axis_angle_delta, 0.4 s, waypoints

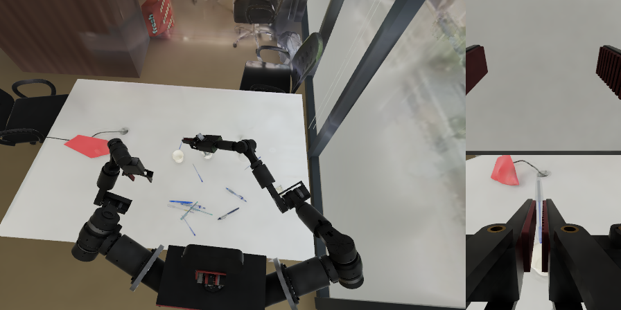R 590 264 239, 28 85 -45, 91 -39 -16, 5. L 372 465 149, -1 -1 -100, 2 -100 1, 86. Camera -91 -42 1367, 48 3 -88, 10 -99 2

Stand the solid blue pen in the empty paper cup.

right position: 0.0 0.0 0.0; gripper: 0.0
left position: -1.7 -5.5 -4.8; rotation: -0.47 0.19 0.86 23.3
